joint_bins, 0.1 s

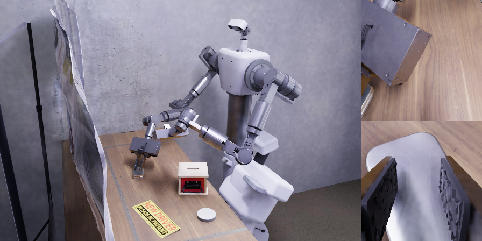R joints 139 -100 -112 -43 36 51 -36, 647 47 41, 48 56 -67, 76 -65 0, 26. L joints -121 -75 126 -99 -75 72 46, 509 98 226, -1 -86 -50, -100 2 0, 82. Camera 994 1674 924, -32 -88 -34, -94 35 0

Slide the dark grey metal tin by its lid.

130 130 121 128 133 127 131 69 128 128 128 128 128 128 128 218
